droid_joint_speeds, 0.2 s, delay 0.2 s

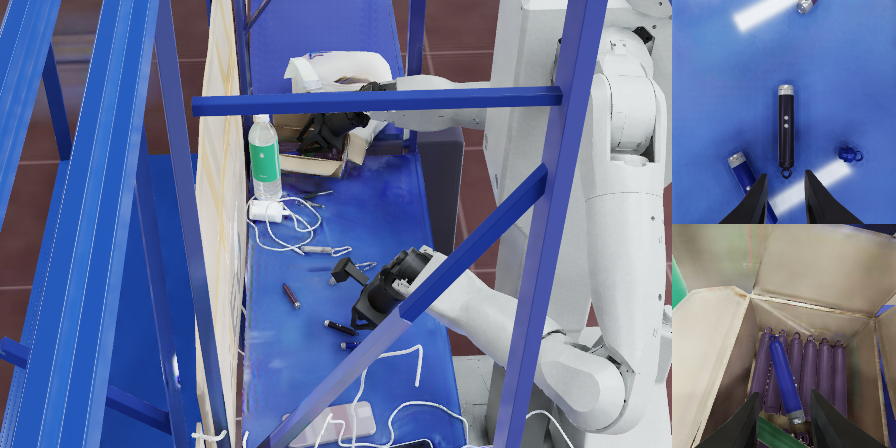R joints 22 -14 -10 112 -11 -41 0, 481 -382 65, 78 -12 -62, -7 -99 10, 30. L joints 6 55 -51 -122 68 42 -36, 390 143 49, 44 -25 -86, -49 -87 0, 22. Camera 503 1522 1564, -4 -74 -68, -100 5 0

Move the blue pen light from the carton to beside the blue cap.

[-0.09, 0.00, 0.02, -0.08, 0.00, -0.06, -0.03, 0.65, 0.14, 0.02, -0.18, 0.08, 0.02, -0.11, 0.00, 0.74]
